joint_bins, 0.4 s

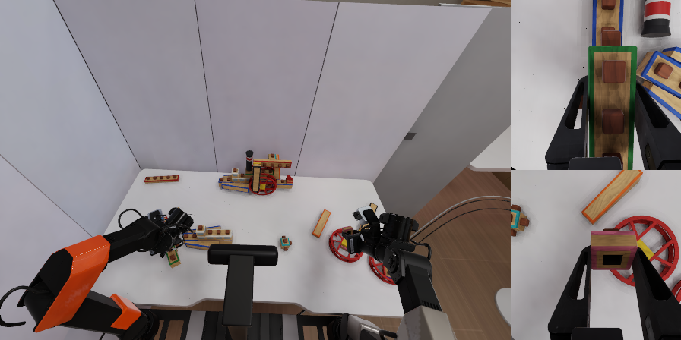R joints -16 65 -56 37 22 -22, 238 -330 182, 68 18 -71, 25 -97 0, 31. L joints -32 83 -51 40 29 -59, 235 281 84, 42 27 -87, 53 -85 0, 31. Camera -100 -13 808, 70 -1 -72, 3 -100 4

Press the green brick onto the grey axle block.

128 128 128 128 128 128 0 128 130 135 124 125 129 0
